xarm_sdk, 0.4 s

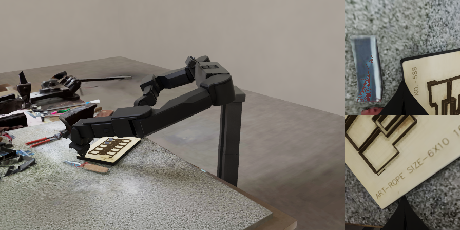R 481 -79 20, 18 31 -94, 36 -90 -23, 0. L 737 133 26, 7 -31 -95, -56 -80 22, 0. Base. Camera 500 1674 775, -11 -93 -34, -99 12 0
right.set_servo_cartesian([481.1, -79.2, 20.2, -166.4, -15.8, 18.2])
right.set_gripper_position(0)
left.set_servo_cartesian([737.1, 133.1, 26.4, 166.9, -13.3, -31.7])
left.set_gripper_position(0)
base.move(0.0, 0.0, 0.0)

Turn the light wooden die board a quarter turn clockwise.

right.set_servo_cartesian([469.6, -59.3, 21.3, -168.0, -17.8, 19.2])
left.set_servo_cartesian([747.7, 108.8, 31.5, 167.2, -14.6, -34.7])
left.set_gripper_position(1)
